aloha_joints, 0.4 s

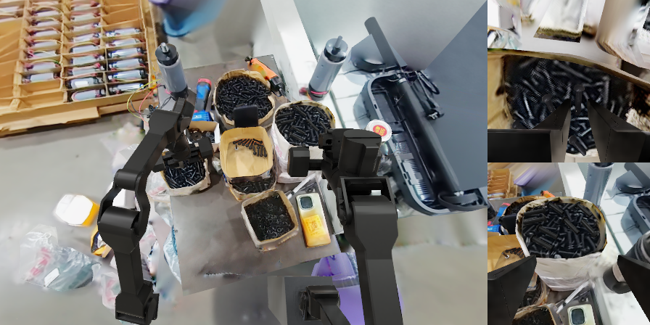R joints 0 68 73 -44 0 0, 347 -229 292, 77 0 -63, 0 -100 -1, 85. L joints -13 126 104 -70 0 -29, 406 139 56, -4 1 -100, 29 -96 -2, 17. Camera 76 -38 858, 39 -1 -92, -1 -100 0
[-0.220, 2.200, 1.821, -1.226, 0.003, -0.513, 0.20, 0.001, 1.193, 1.280, -0.775, -0.001, 0.005, 0.99]

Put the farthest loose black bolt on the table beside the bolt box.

[-0.220, 2.200, 1.822, -1.226, 0.003, -0.513, 0.00, 0.001, 1.193, 1.280, -0.775, -0.001, 0.005, 0.99]
